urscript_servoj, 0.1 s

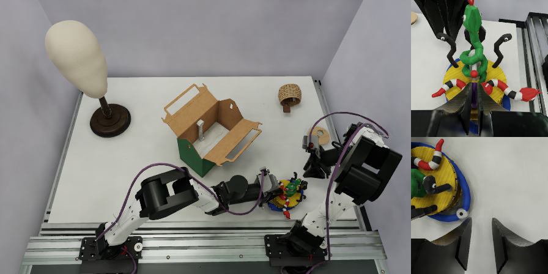R joints -36 108 70 -78 -38 -115, 250 -380 58, 8 71 -70, 95 -27 -16, 28. L joints -71 133 68 63 10 -1, 169 -270 67, 16 -99 -5, -99 -17 2, 7. Camera -154 3 952, 53 -1 -85, -1 -100 1
servoj([-0.6226, 1.8876, 1.2238, -1.3600, -0.6719, -1.9986]) # right
rq_move(182) # right
servoj([-1.2404, 2.3216, 1.1834, 1.0941, 0.1660, -0.0125]) # left
rq_move(237) # left

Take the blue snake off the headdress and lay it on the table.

servoj([-0.6299, 1.8717, 1.2174, -1.4450, -0.6637, -2.0180]) # right
rq_move(185) # right
servoj([-1.2393, 2.3432, 1.2113, 1.1147, 0.1667, -0.0032]) # left
rq_move(255) # left
